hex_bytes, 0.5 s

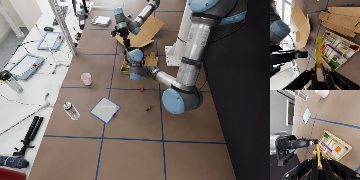R -53 852 990, 27 71 -65, -27 71 65, 12. L -76 883 930, -27 70 66, 27 71 -65, 21. Camera 1020, 0 82 57, 100 1 0

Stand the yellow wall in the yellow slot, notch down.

8037F7836800800800BEA80B7FE807800800800FFB
